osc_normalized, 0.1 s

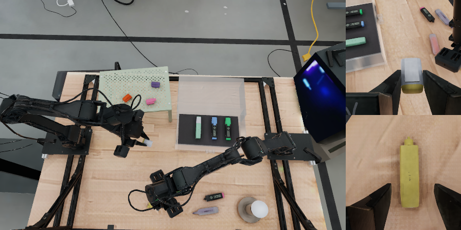R -232 65 37, -21 35 -91, 86 51 -1, 45. L -44 123 219, -20 -68 -70, -96 28 1, 22. Camera -292 5 1032, 40 2 -91, 3 -100 -1

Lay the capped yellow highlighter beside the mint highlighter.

[-0.001, 0.004, -0.042, -0.003, -0.002, 0.012, -0.01, 0.000, 0.000, 0.000, 0.000, 0.000, 0.000, 1.00]
